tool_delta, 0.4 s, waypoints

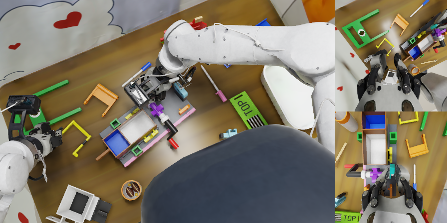R -73 927 242, -49 77 -40, -64 -1 77, 18. L -299 829 127, 12 88 47, 99 -14 0, 19. Camera 1030, 0 98 21, 100 0 0

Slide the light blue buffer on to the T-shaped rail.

R506486467500499503499 L500500500500500500499
